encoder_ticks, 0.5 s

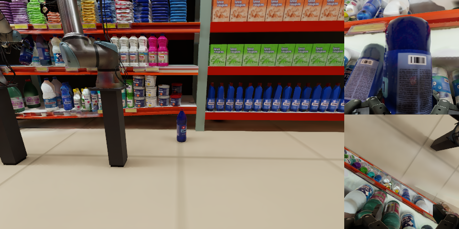R joints 131 -74 61 -85 -91 8, 398 160 909, 12 7 -99, -55 84 0, 88. L joints 108 -80 124 -183 -115 14, 566 556 727, 78 -19 -59, 17 98 -9, 77. Camera -962 -732 644, 95 3 -30, 3 -100 0
3536,1208,2740,1083,1009,2134,88,3278,1137,3461,-34,735,2210,77

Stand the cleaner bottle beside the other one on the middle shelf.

3536,1208,2740,1083,1009,2134,88,3277,1211,3460,-221,714,2177,37
